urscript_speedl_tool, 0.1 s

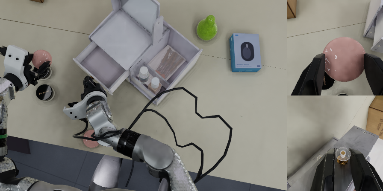R -160 766 220, -31 59 75, -45 -78 43, 18. L -290 716 266, 34 57 75, 91 -1 -41, 46. Camera 853, 0 98 22, 100 0 0

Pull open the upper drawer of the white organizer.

speedl(in_tool([0.123, -0.002, -0.048, 0.00, 0.00, 0.00]), a=5) # right
rq_move(255) # right
speedl(in_tool([0.000, 0.000, 0.000, 0.00, 0.00, 0.00]), a=5) # left
rq_move(117) # left
